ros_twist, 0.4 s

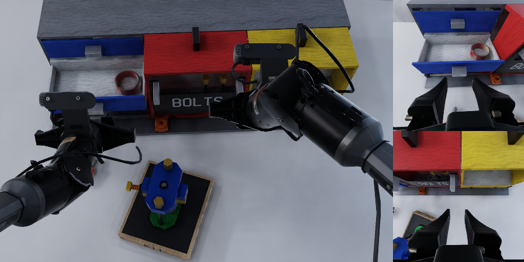R 351 -75 164, 42 7 -90, 6 -100 -5, 27. L 376 208 96, 80 4 -60, 4 -100 -1, 45. Camera -9 17 755, 48 0 -88, 1 -100 0

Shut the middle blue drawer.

right_twist: {linear: {x: 0.000, y: 0.000, z: 0.000}, angular: {x: 0.00, y: 0.00, z: 0.00}}
right_gripper: {position: 0.027}
left_twist: {linear: {x: 0.116, y: 0.005, z: -0.014}, angular: {x: 0.02, y: -0.01, z: -0.02}}
left_gripper: {position: 0.046}
